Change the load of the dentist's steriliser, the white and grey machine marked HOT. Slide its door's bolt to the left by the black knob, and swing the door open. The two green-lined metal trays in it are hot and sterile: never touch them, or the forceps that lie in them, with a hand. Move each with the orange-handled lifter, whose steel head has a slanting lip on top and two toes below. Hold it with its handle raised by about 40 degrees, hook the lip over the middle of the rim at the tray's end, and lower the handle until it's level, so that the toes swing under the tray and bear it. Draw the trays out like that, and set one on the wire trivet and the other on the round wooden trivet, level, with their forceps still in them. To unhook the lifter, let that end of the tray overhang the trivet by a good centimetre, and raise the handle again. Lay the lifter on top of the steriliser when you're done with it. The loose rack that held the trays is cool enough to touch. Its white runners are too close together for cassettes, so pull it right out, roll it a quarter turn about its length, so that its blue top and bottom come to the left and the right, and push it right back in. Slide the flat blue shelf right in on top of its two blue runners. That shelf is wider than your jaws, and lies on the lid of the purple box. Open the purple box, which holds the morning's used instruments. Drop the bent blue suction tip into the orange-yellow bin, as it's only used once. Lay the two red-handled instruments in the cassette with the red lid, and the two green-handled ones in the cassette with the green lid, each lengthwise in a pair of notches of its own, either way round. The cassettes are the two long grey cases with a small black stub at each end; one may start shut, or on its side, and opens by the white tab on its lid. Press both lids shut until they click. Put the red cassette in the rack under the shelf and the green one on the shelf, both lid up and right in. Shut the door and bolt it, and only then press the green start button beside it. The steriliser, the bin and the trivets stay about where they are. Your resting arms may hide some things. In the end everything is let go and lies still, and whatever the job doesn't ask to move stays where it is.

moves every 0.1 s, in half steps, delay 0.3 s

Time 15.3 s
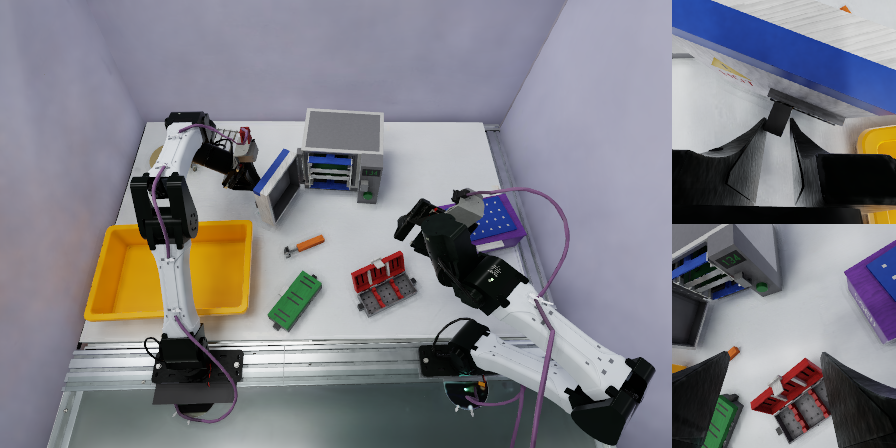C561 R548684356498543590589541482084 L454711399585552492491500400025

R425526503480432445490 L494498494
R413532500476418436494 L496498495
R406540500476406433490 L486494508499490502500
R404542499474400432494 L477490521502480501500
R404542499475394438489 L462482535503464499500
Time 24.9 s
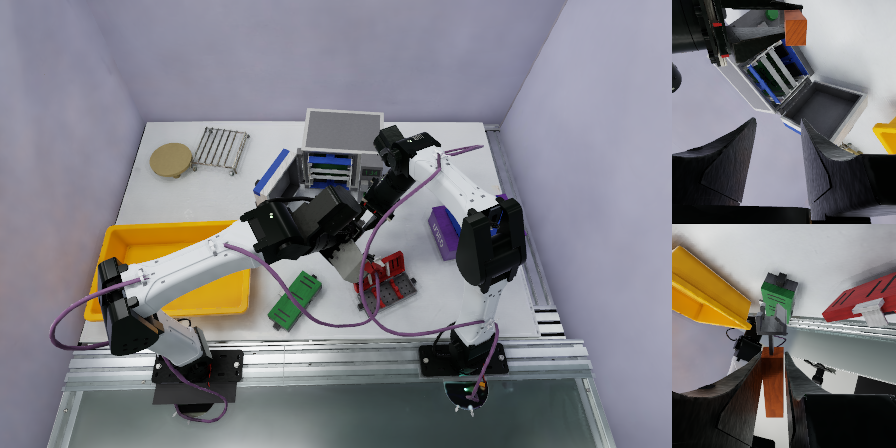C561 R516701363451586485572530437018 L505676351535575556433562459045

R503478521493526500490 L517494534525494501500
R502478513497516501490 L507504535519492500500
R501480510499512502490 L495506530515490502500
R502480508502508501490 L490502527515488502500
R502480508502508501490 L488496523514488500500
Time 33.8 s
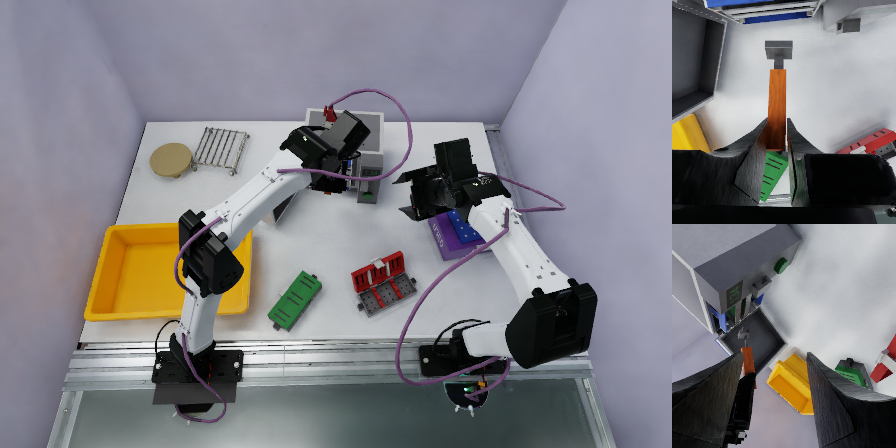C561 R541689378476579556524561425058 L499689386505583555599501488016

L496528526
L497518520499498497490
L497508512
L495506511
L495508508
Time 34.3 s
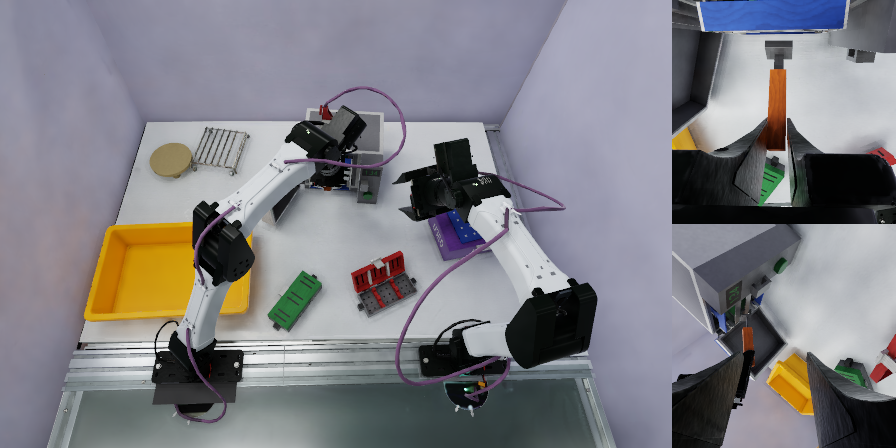C561 R541689378476579556524561425058 L498696391504586551600501492016

L495508508
L495508508
L493508507
L494508506
L495508504
hold
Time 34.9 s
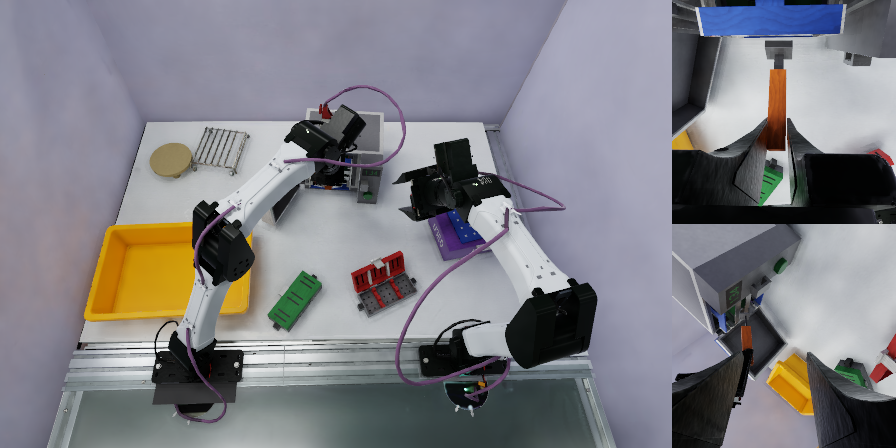C561 R541689378476579556524561425058 L498696392505585552600500492016

hold
hold
hold
hold
L502504501
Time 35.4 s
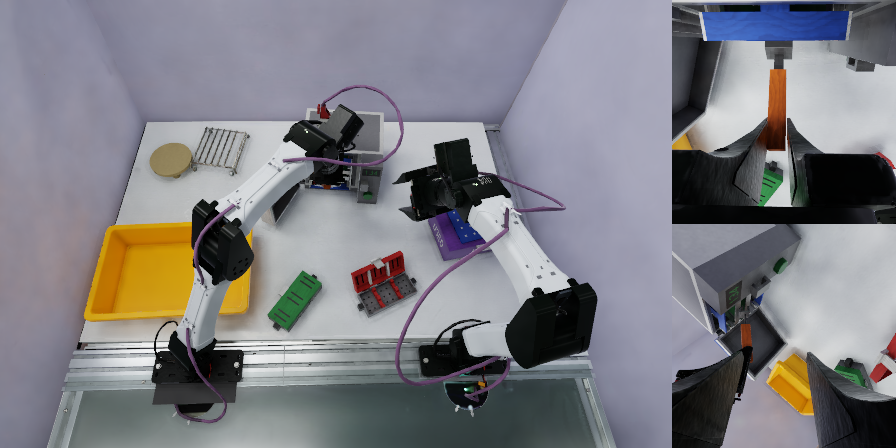C561 R541689378476579556524561424058 L498697393504585552600499493016

L503508502
L503508507
L504508509501500498490
L501508510
L501508510
L499506509
L501502510
L500502507
L500500507
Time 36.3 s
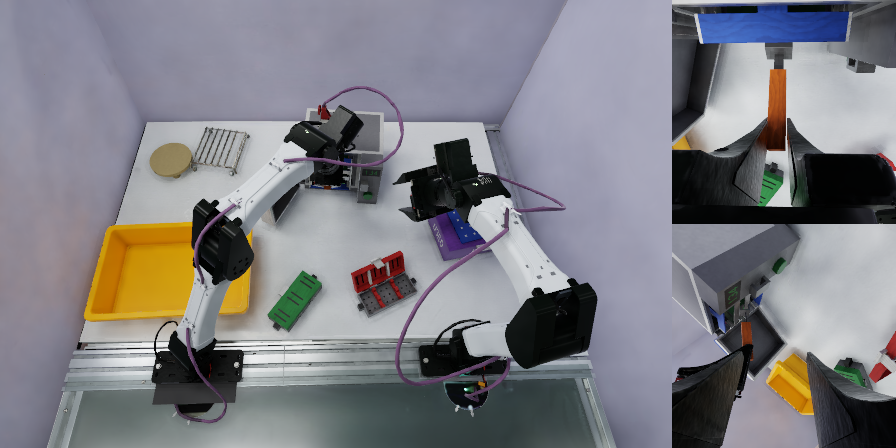C561 R541689378476579556524561424058 L498698393505586552600499492016

L500500507
L500500507
L501500506
L501498506
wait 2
L500496500
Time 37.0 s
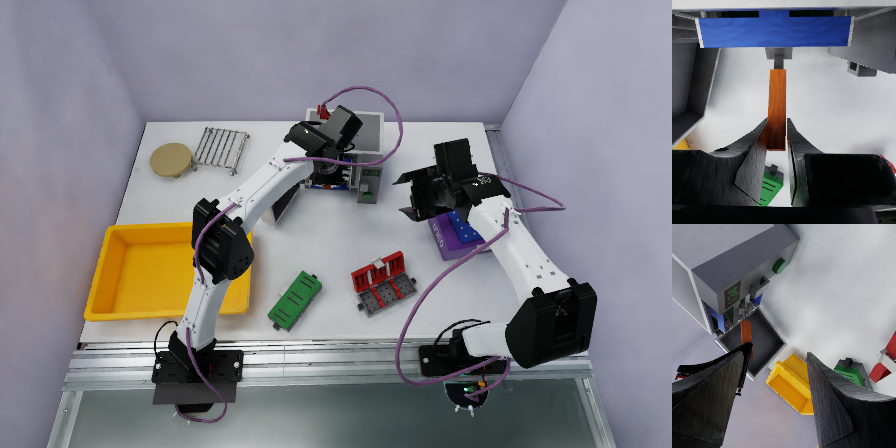C561 R541689378476579556524561424058 L498699394505585552600499492016

L500494500
L500494500
L500500500
L500508500499500502490
L500512500
L500516500496500502490
L500522500
L501520498
L499514497
L499508497
L499508497
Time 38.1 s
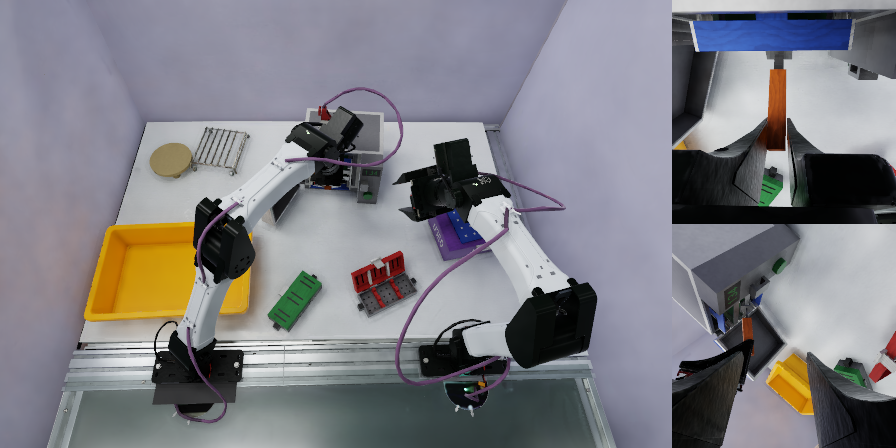C561 R541689378476579556524561424058 L498701395505586551600499492016

L498508496
L498508496
L498508496
L498508496
L498508496
L498506496
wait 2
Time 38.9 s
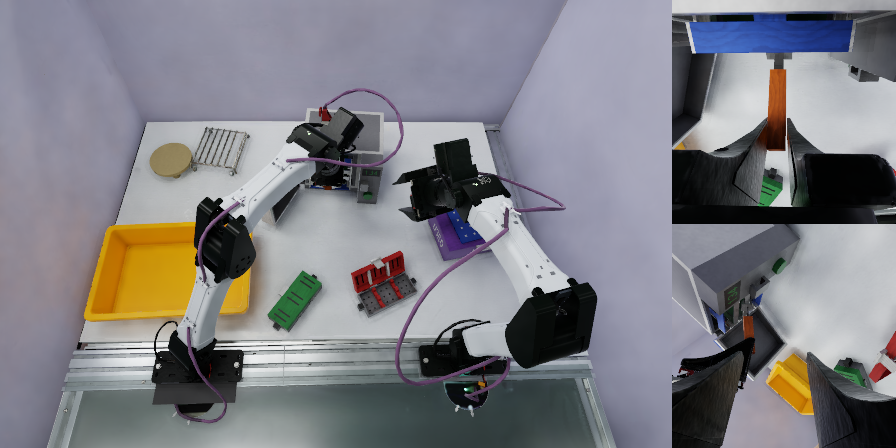C561 R541689378476579556524561424058 L498701395504586551600499492016

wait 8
L500500500503500499490
L502498501506500499490
L501500503511498497490
L502498504515498498490
L504498505523496498490
L506498506529496499490
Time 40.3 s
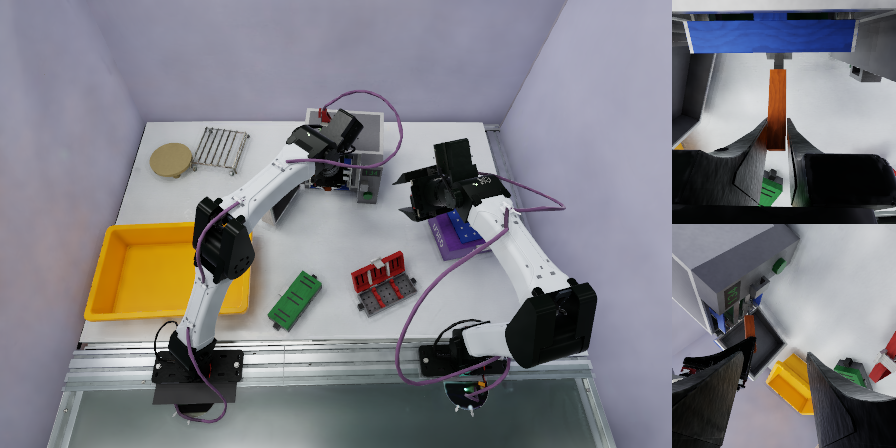C561 R541689378476579556524561424058 L498702395505585552600499492016

L506500506534494498490
L506500506539494498490
L507502504542494498490
L507502504543494499490
L505500503543496499490
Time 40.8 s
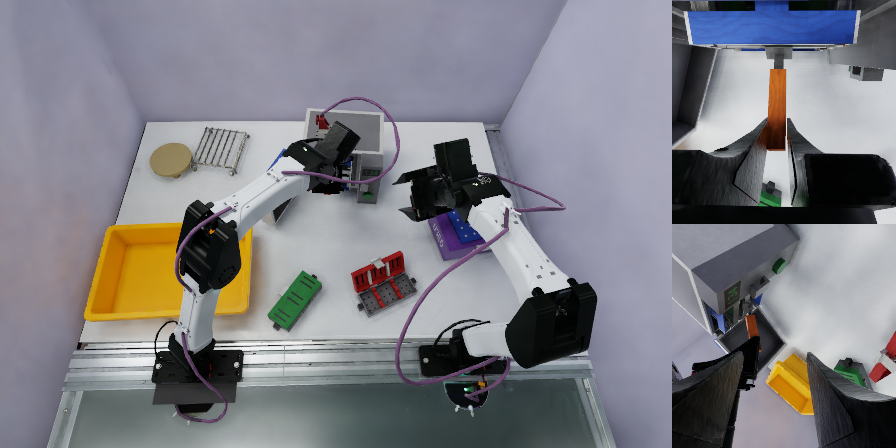C561 R541689378476579556524561424058 L498704394507578562600497493016

L505500503543496499490
L503500502544496497490
L503500502544496497490
L504498500543496499490
L503498499540496499490
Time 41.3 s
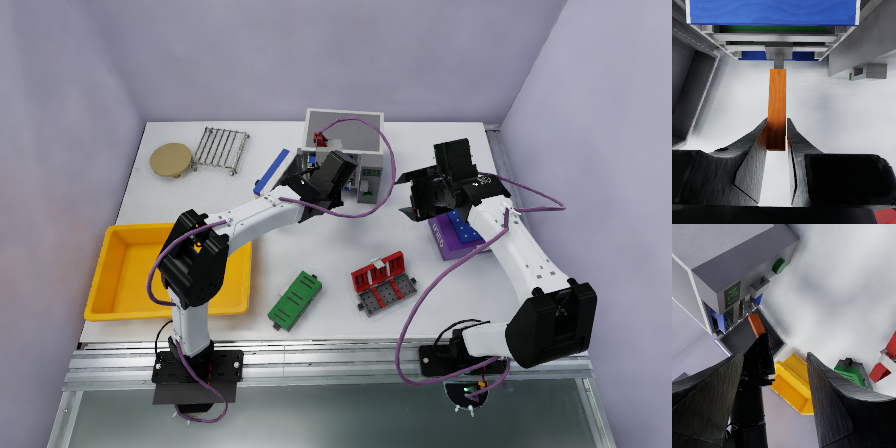C561 R541689378476579556524561424058 L498708392507562578600497493016

L504496498539496498490
L501496494536496499490
L500498488531496500490
L499498483525498501490
L500494486518498502490
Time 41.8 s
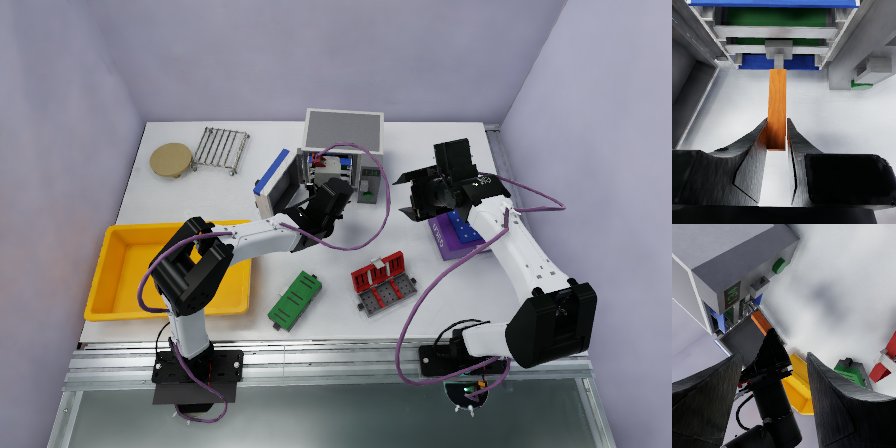C561 R541689378476579556524561424058 L498711391508545589600497493016

L501492484511498502490
L501492479508498503490
L500492477
L501494472502498504490
L501492475
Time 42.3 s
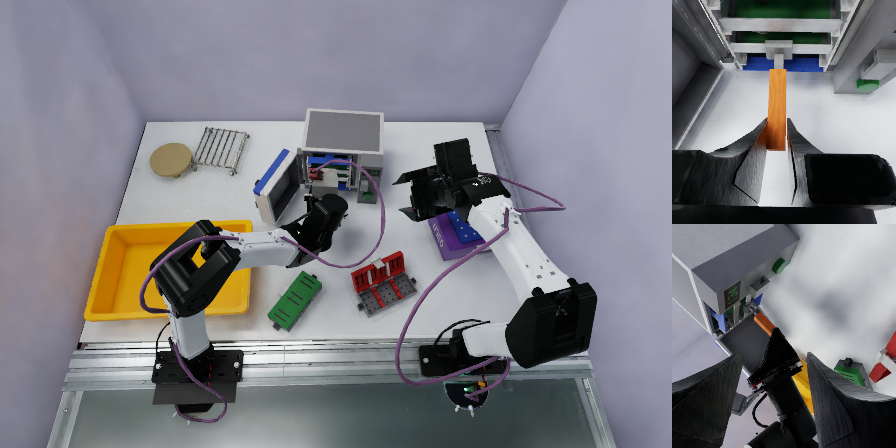C561 R541689378476579556524561424058 L496713390507535593600498494016

L501492475
L500492474
L500494477
L501492479
L502492485
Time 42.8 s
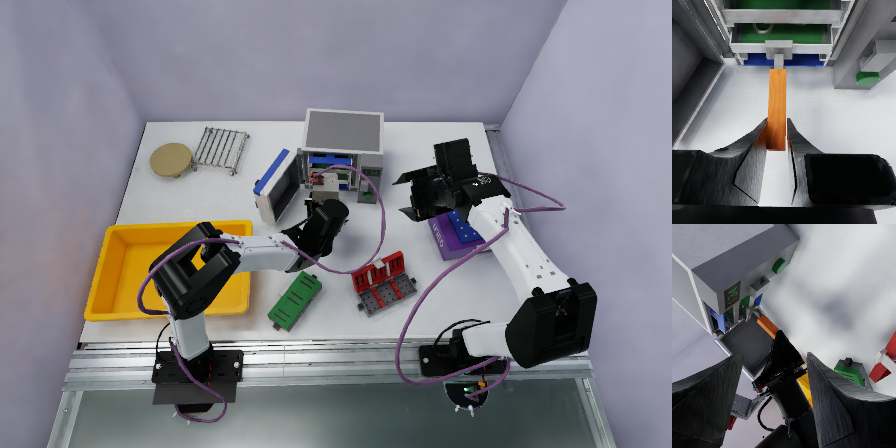C561 R541689378476579556524561424058 L496713387506534594600499494016

L501490487
L501490487
L501490487
L502490489
L501492494
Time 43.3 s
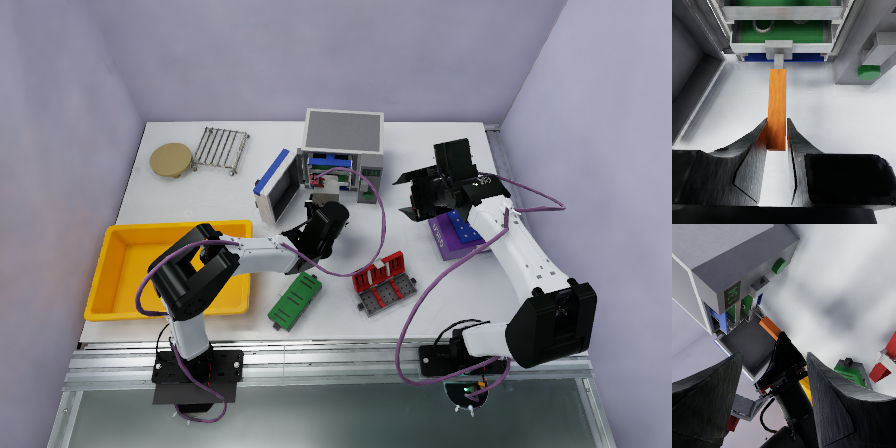C561 R541689378476579556524561424058 L496714386506534594600500494016

L503494499
L502494501
L501494503
L501496503
L502494504
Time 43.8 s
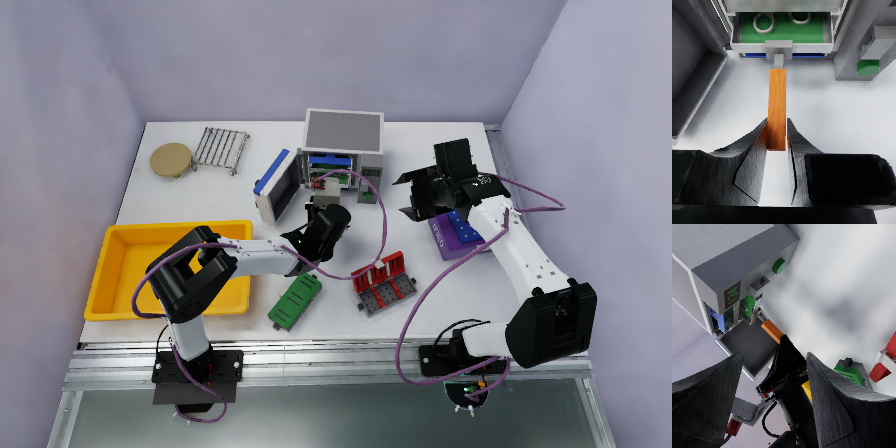C561 R541689378476579556524561424058 L496713384505535594600501494016

L502496504
L502496504
L502496504
L502496504
L503496502
L503496502
L503496502
L502496504
L503496502
L503496502
L500496496
L497498489
L494500475
L489502460501498498490
L486502442500496500490
L486504432
L483506426500494500490
L479506421502492501490
L475506419501492503490
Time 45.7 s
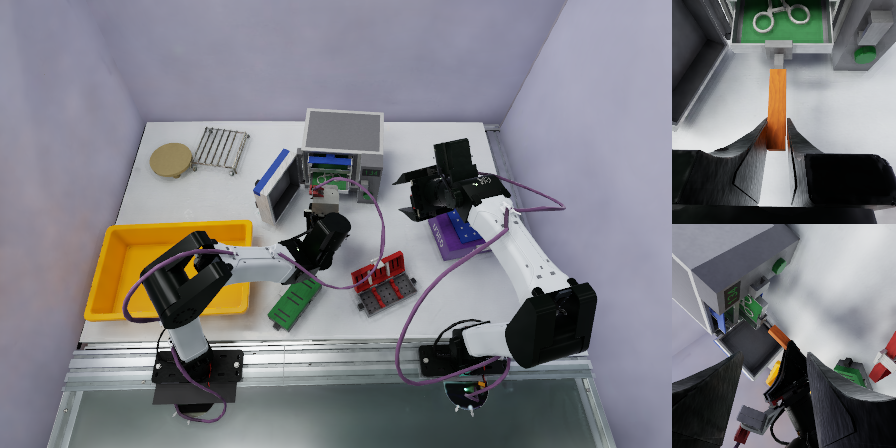C561 R541689378476579556524561424058 L496713378506534594600499494016

L474506420502492504490
L471508421502492504490
L469510422504490505490
L470508427503490507490
L468506433503492507490
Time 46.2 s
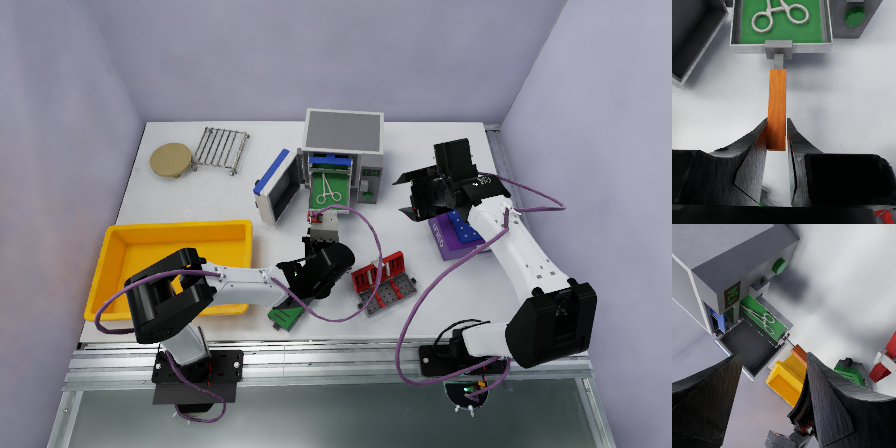C561 R541689378476579556524561424058 L496713362507533594600498493016

L470502446503492507490
L471502456505494508490
L477498472506494506490
L483494482506494506490
L480494495506492506490
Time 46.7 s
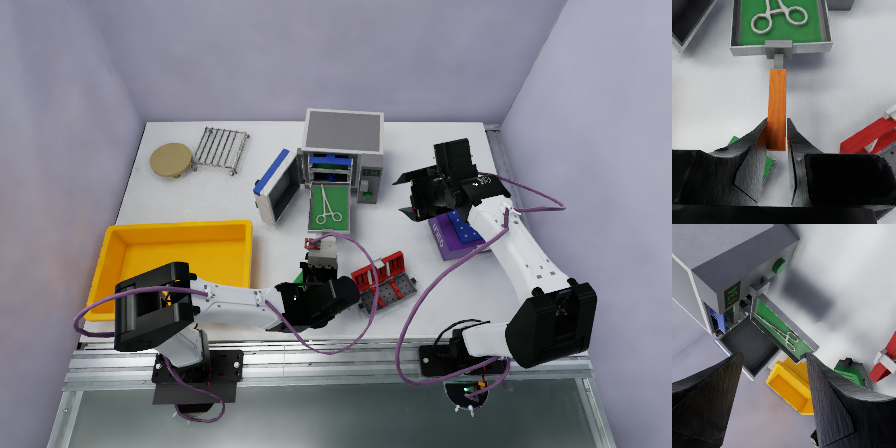C561 R541689378476579556524561424058 L496714347510533594600497491016

L478492501506492506490
L480490506508492505490
L482488506508492505490
L481488507508492505490
L481488507508492505490
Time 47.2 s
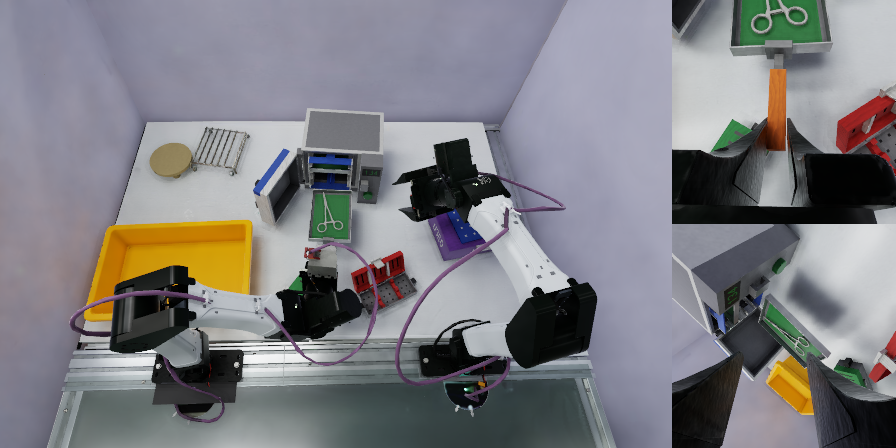C561 R541689378476579556524561424058 L496715343511534593599497489016

L484490507507492504490
L488492504505496503490
L492498502
hold
hold
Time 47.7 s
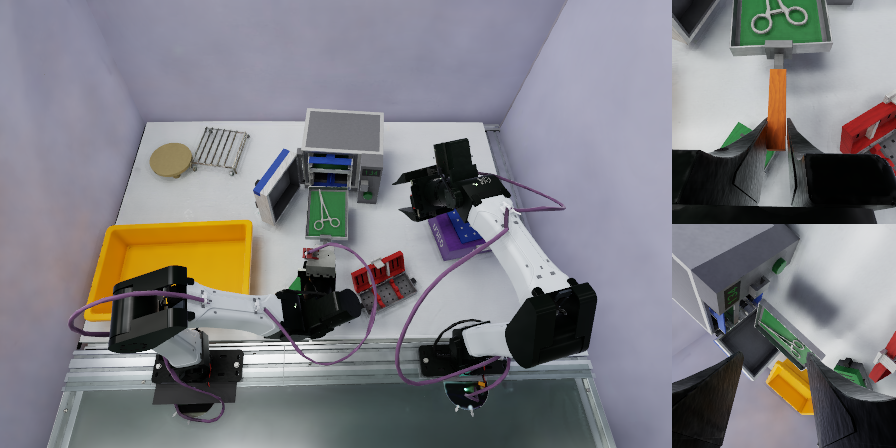C561 R541689378476579556524561424058 L494713344507531595600499493016

L498504499
L501504498
hold
hold
hold
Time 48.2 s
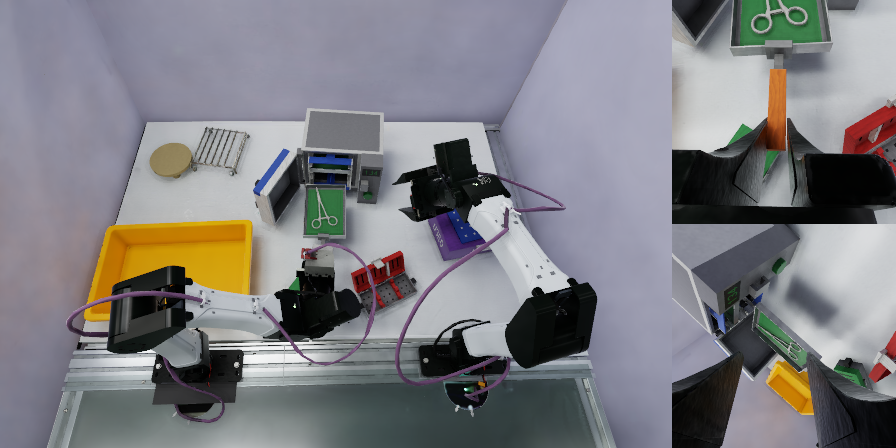C561 R541689378476579556524561424058 L494713344507530595600499493016

L498492499498500503490
L494482499499500506490
L488458497498500511490
L488432497497500512490
L488400497496500510490
L485382498496500510490
L478382501497502508490
L476388501497504505490
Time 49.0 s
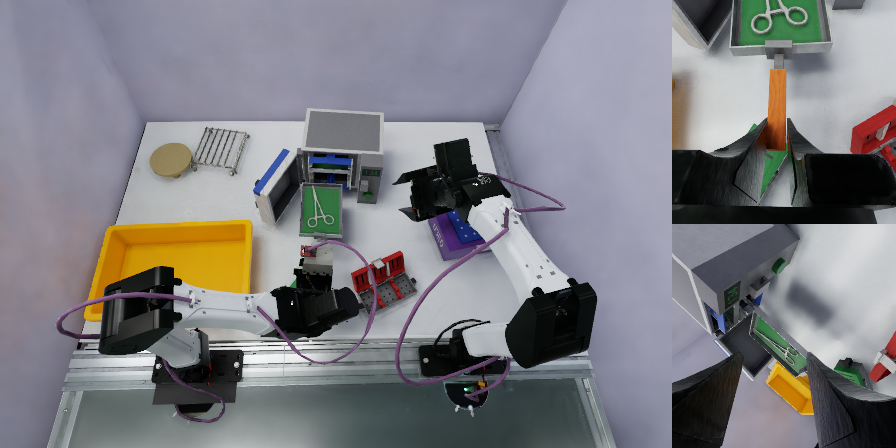C561 R541689378476579556524561424058 L492708344505532595600503493016

L464410513496508502490
L457426523494512501490
L439448545494518501490
L432466557494524501490
L426486574496530502490
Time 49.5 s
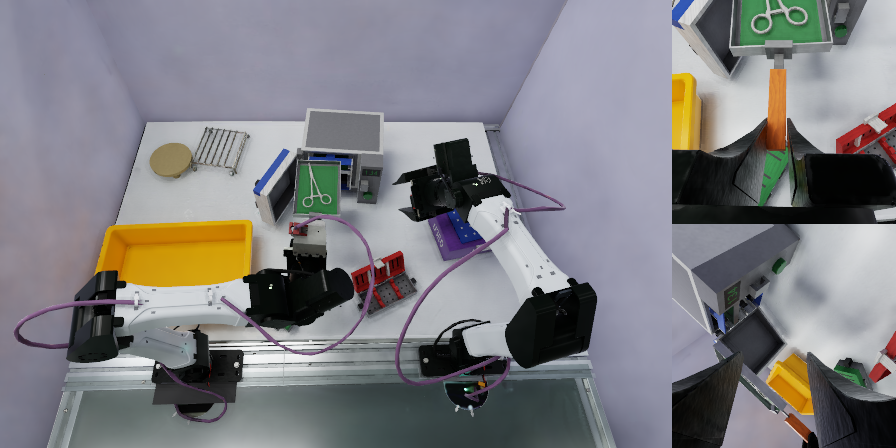C561 R541689378476579556524561424058 L487684345507530595600500492016

L430492583497536501490
L436494592500538500490
L442492593502540497490
L447486597508542495490
L449478600510544495490
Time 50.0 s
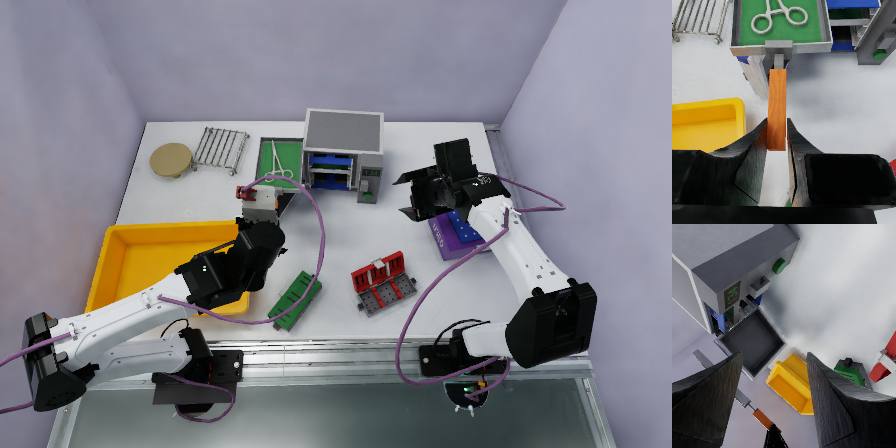C561 R541689378476579556524561424058 L462680360506532594600501493016

L444472606514542492490
L438468615518540494490
L433474619522536495490
L429468623528534496490
L434472622537532497490
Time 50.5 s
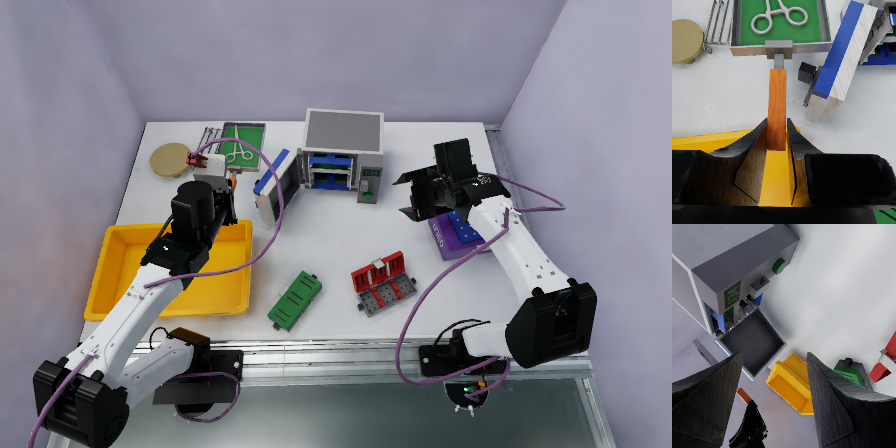C561 R541689378476579556524561424058 L439684376506537593600502493016

L435478620545528500490
L446498606543528503490
L453518591538526503490
L467534569529524502490
L475542552521522501490
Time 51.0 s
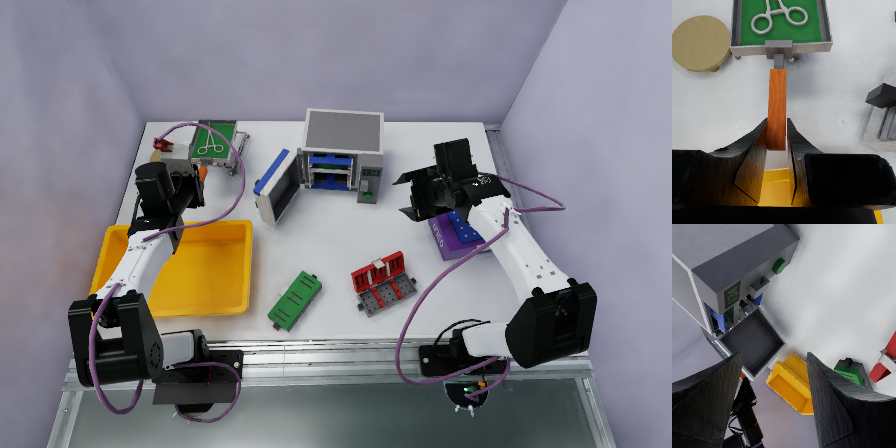C561 R541689378476579556524561424058 L417696393506539592600500493016

L488530538517520499490
L495518530514520497490
L506494525515520498490
L511480523518520497490
L515470521520520498490
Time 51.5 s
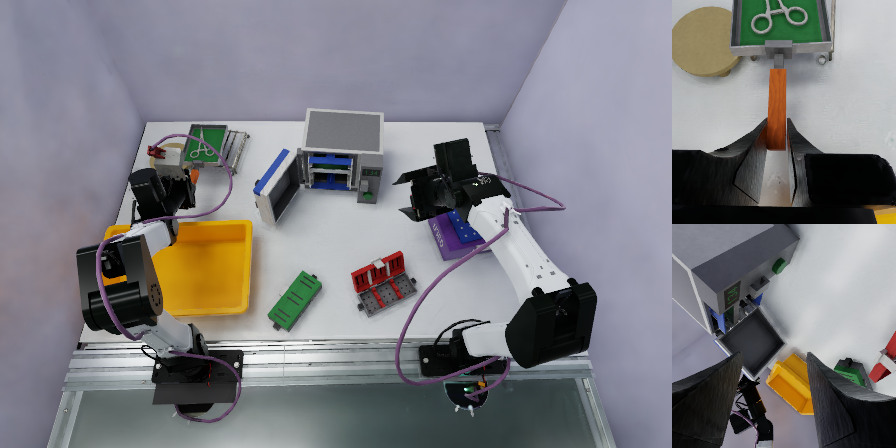C561 R541689378476579556524561424058 L406713401506539592600500493016

L515466521520520498490
L516470519517518499490
L516474517515518498490
L516476517515516498490
L517478515513516498490
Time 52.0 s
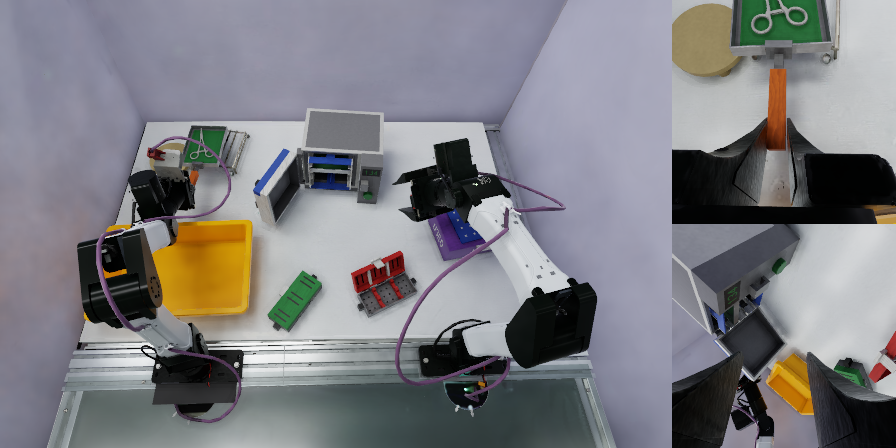C561 R541689378476579556524561424058 L406714402507538592600501492016

L517480511511514497490
L515482507507510497490
L510488504504506498490
L503494502
L499496502
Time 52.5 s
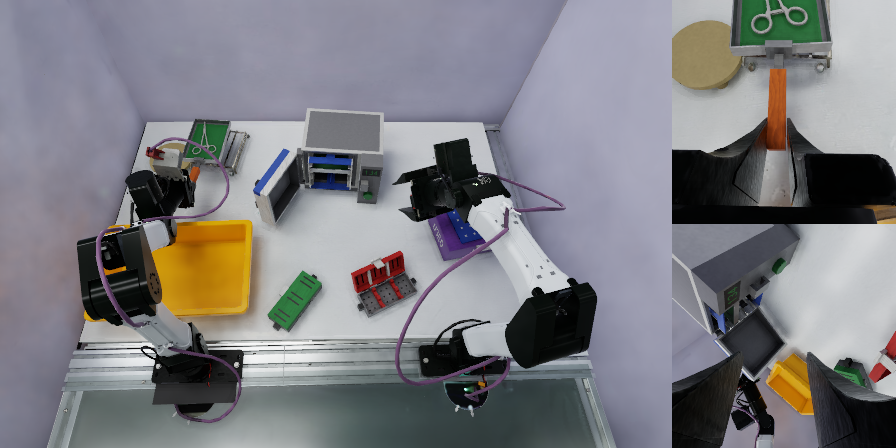C561 R541689378476579556524561424058 L407712404512532594599500487016

L497496501
L496496502
L496496502
L497496501
hold
hold
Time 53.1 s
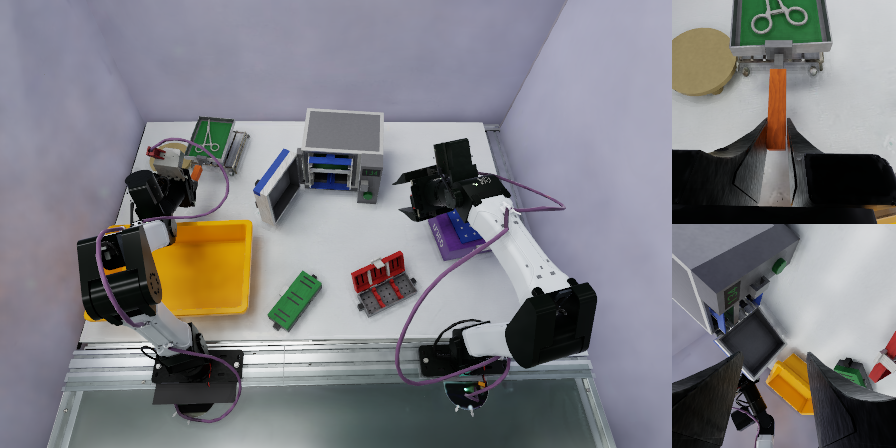C561 R541689378476579556524561424058 L408711404515531594599500484016

hold
hold
hold
hold
hold
hold
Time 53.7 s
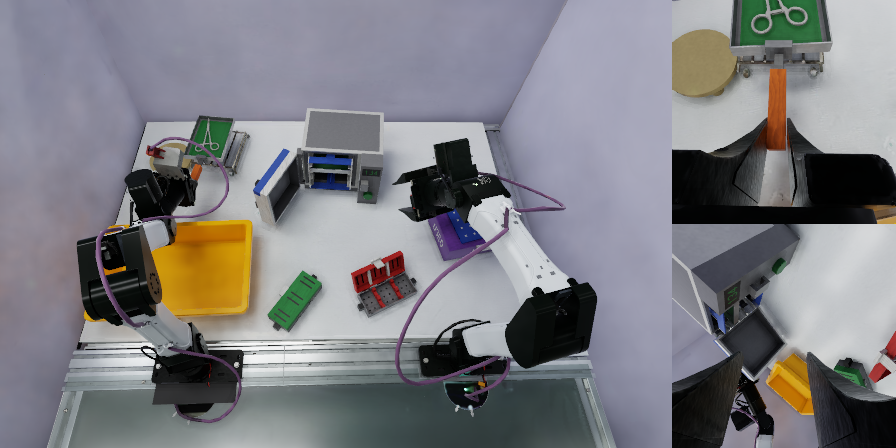C561 R541689378476579556524561424058 L408711404515531594599500484016

hold
hold
hold
hold
hold
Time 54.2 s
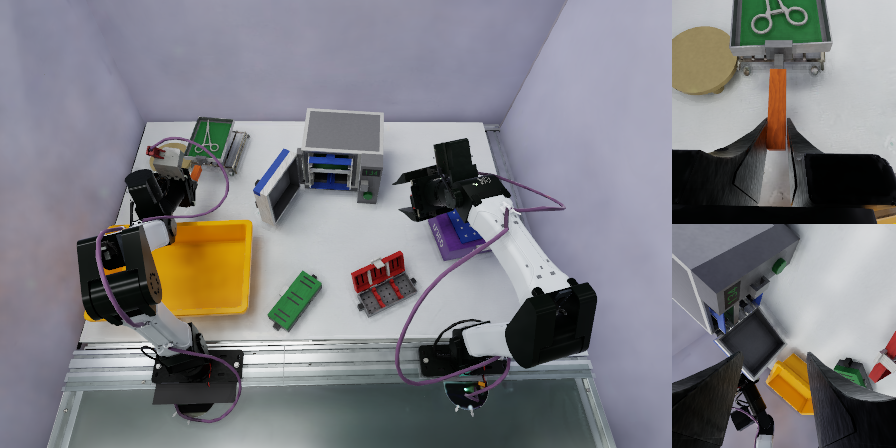C561 R541689378476579556524561424058 L408711404514532594599500485016

L501504503499502502490
L501512503496506502490
L498524503492508502490
L497538505486512503490
L497558505482514503490
L499576502476516504490
L503580499476514504490
L506574499479510503490
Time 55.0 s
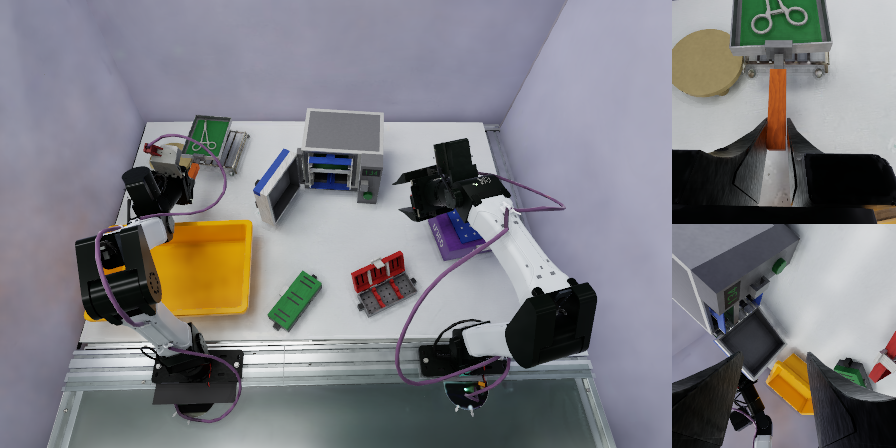C561 R541689378476579556524561424058 L406710405514533593599501485016

L509556501485510502490
L510544504490508501490
L511534502492508502490
L512530500493508500490
L511530497494508501490
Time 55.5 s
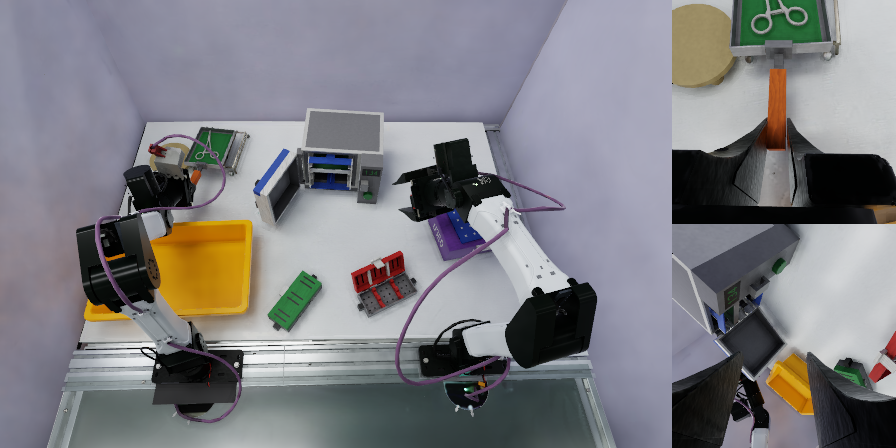C561 R541689378476579556524561424058 L404719406516542590598500483016

L511532497493508500490
L511532497493508500490
L513528498494508501490
L511518497496506500490
L511508497
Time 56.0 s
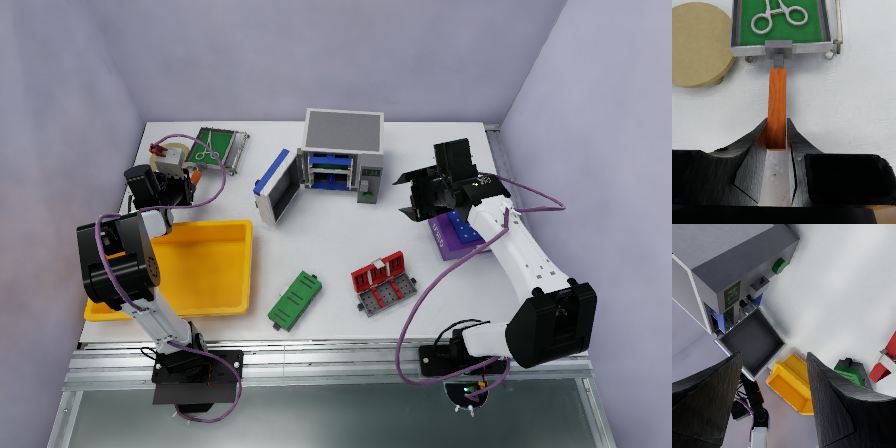C561 R541689378476579556524561424058 L404720407516542589598500482016

L511504497
L508504498
L507504497
L504504498
L504504498
